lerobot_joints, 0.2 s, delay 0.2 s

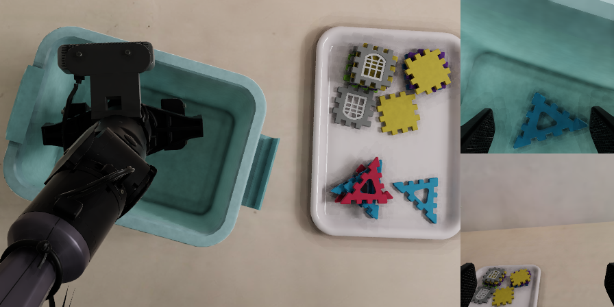R joints -3 -1 0 5 12 2, 188 -281 225, 99 11 -12, 9 -99 -12, 100. L joints -28 105 -53 19 27 -46, 340 176 42, 32 2 -95, 9 -100 1, 74. Camera 264 103 729, 5 -6 -100, 3 -100 7
{"right_j1.pos": -3.1, "right_j2.pos": -0.9, "right_j3.pos": 0.1, "right_j4.pos": 5.1, "right_j5.pos": 11.8, "right_j6.pos": 1.6, "right_grip.pos": 100, "left_j1.pos": -27.8, "left_j2.pos": 105.3, "left_j3.pos": -53.0, "left_j4.pos": 19.3, "left_j5.pos": 26.7, "left_j6.pos": -46.1, "left_grip.pos": 75}

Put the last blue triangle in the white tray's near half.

{"right_j1.pos": -3.1, "right_j2.pos": -0.9, "right_j3.pos": 0.1, "right_j4.pos": 5.1, "right_j5.pos": 11.8, "right_j6.pos": 1.6, "right_grip.pos": 100, "left_j1.pos": -28.3, "left_j2.pos": 104.8, "left_j3.pos": -52.7, "left_j4.pos": 18.3, "left_j5.pos": 27.4, "left_j6.pos": -45.4, "left_grip.pos": 76}
